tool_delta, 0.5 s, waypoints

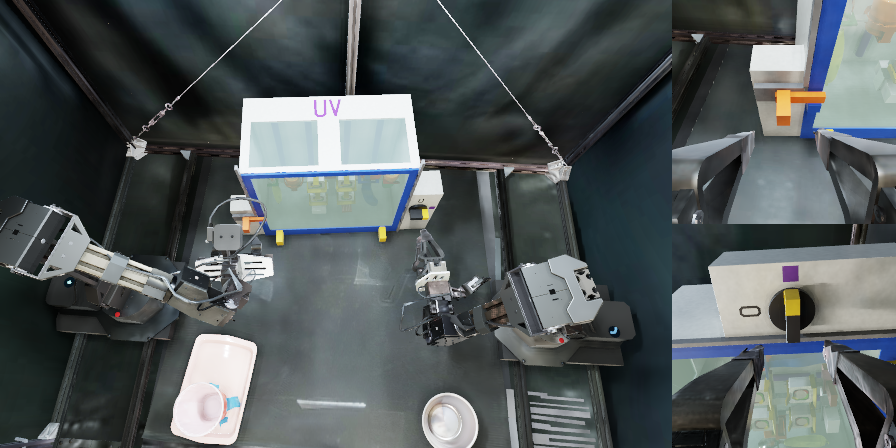R 204 869 336, -4 -1 100, -1 100 1, 39. L -201 843 316, -4 57 82, 100 0 4, 44. Camera 1000, 1 92 39, 100 -1 0

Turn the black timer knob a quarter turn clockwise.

R498500491500500500501 L500500501499499500501
